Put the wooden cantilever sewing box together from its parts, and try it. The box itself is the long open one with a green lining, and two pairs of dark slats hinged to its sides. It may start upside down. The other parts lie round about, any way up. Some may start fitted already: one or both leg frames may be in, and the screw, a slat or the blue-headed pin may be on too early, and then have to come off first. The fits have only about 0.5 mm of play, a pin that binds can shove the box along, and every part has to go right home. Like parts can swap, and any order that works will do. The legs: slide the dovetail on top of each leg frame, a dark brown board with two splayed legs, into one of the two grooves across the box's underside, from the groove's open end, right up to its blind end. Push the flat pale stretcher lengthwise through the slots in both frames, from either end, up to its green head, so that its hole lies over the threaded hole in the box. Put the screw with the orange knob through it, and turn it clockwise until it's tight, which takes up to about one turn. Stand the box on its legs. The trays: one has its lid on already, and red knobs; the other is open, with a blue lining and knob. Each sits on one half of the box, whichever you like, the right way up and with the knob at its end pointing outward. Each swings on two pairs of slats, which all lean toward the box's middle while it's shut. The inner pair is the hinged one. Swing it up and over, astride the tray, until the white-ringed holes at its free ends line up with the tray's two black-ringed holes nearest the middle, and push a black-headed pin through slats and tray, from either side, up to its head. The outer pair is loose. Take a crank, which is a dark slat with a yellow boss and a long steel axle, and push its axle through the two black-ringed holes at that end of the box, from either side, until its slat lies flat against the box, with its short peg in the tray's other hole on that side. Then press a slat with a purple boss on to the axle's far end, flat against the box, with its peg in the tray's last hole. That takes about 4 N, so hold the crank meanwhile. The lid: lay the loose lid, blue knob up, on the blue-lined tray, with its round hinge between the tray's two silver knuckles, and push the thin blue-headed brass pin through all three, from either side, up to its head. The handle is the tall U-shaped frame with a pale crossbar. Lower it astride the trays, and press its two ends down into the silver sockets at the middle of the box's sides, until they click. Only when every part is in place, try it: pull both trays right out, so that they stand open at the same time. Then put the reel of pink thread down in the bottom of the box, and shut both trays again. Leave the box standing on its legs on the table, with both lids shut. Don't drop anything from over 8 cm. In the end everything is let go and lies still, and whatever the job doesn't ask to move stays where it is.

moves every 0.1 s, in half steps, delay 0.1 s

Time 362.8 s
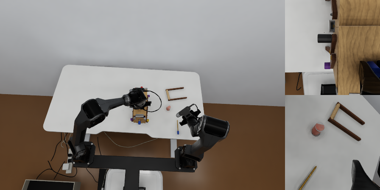C561 R579752357495569572577456547028 L504750361510599513599490497015

L504504498
L502504496
L502504496
L502504496
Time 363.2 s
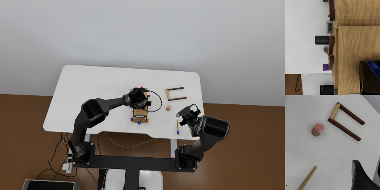C561 R579752357495569572577456547028 L504750362511599513599490496015

L502502496
hold
hold
hold
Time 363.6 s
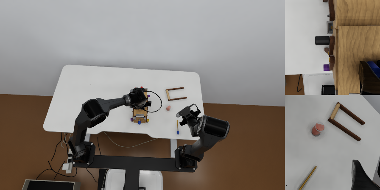C561 R579752357495569572577456547028 L504751361510599513599490495015

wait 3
L500506500498498500490
L500514498498498502490
L500514498
L500512500
L502506500
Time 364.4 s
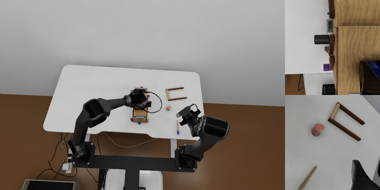C561 R579752357495569572577456547028 L504753361509599512599492495015

hold
L496500498
L492500496
L492500494
L492500494
